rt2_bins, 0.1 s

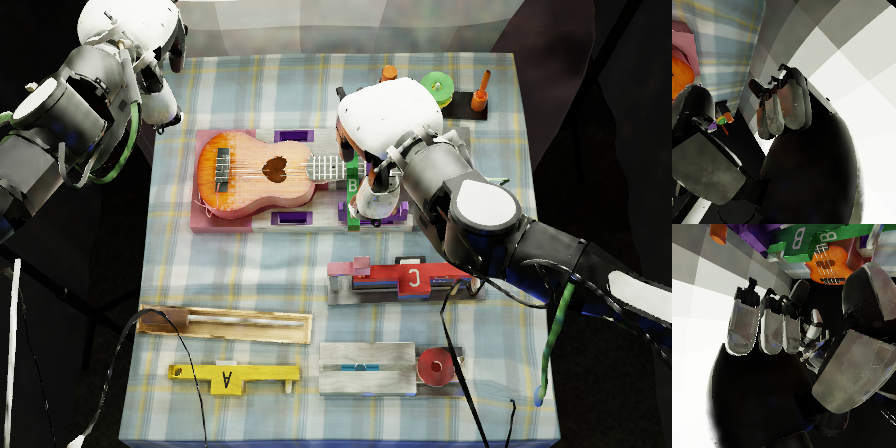R 479 -6 127, -12 65 -75, -98 -19 -1, 43, tips 40 109 71, 45 44 84, 26 79 3, 39 82 -12, 57 74 -22. L 593 209 130, 0 -39 -92, 100 0 0, 48, tips 22 -109 82, 23 -40 88, 19 -76 14, 35 -76 4, 52 -75 -7. Camera 151 -9 869, 34 3 -94, 1 -100 -3

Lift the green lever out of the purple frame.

0 136 122 125 137 141 119 123 128 128 128 128 128 128 128 128 128 128 128 128 128 128 128 128 128 128 128 128 128 110 128 128 128 128 128 128 128 128 128 128 128 128 128 128 128
